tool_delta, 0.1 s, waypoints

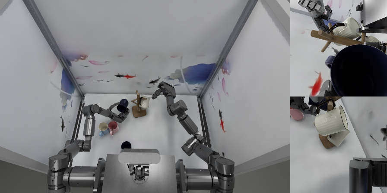R 114 1111 738, -64 77 0, -52 -43 -74, 124, tips -61 -27 152, -103 -169 146, -78 -190 142, -6 -90 64. L -180 1237 692, 46 -25 85, 71 68 -18, 70, tips -57 69 138, -77 161 130, -38 152 127, -11 105 32. Camera 1418, 1 84 54, 100 -1 0

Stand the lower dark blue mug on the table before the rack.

R500500500500500499500t500501500i500500500m500499500 L511491486500501499486t500499500i500500500r500500500
